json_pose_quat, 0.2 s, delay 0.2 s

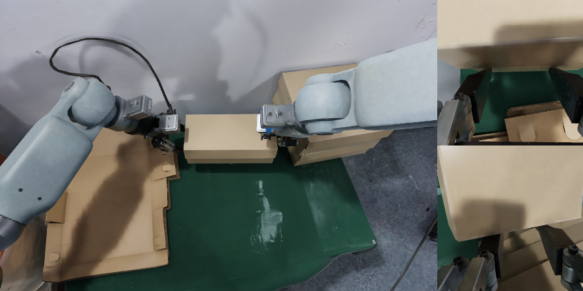R 476 -134 150, 35 -2 -94, 93 -14 35, 36. L 520 117 100, 4 -59 -80, -98 15 -16, 56. Camera 137 94 809, 44 -9 -89, -16 -99 1
{"right": {"position": [0.476, -0.134, 0.150], "rotation": [0.123, 0.744, 0.645, 0.126], "gripper": 0.036}, "left": {"position": [0.520, 0.117, 0.100], "rotation": [0.181, 0.600, -0.736, 0.255], "gripper": 0.056}}

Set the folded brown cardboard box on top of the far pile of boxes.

{"right": {"position": [0.482, -0.127, 0.239], "rotation": [0.117, 0.726, 0.663, 0.140]}, "left": {"position": [0.510, 0.109, 0.192], "rotation": [0.201, 0.599, -0.719, 0.290], "gripper": 0.055}}
